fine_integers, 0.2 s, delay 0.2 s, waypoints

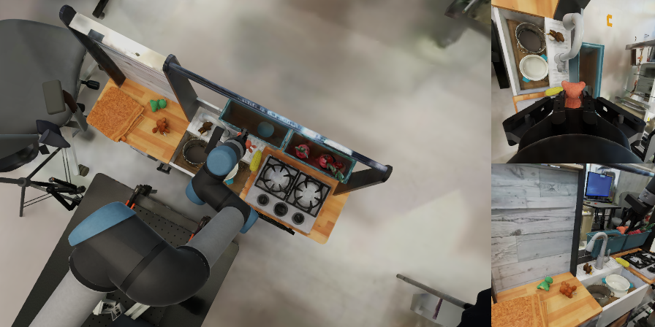R 779 -6 398, 40 1 -92, 92 2 40, 31. Camera 595 -127 1615, 10 6 -99, 48 -88 0
77892,-552,39756,19791,20121,4193,3067

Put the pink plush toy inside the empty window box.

79630,-80,39489,19704,20191,4188,0
